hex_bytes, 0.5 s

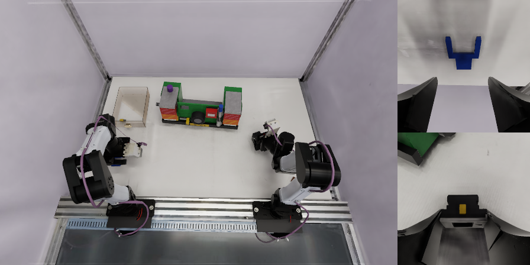R 289 930 507, -34 38 86, 93 -1 37, 55. L -398 898 391, -8 100 0, 3 0 -100, 72. Camera 956, 0 87 50, 100 1 0

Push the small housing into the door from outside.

9387D96E38017F5802D76800800800800800800313
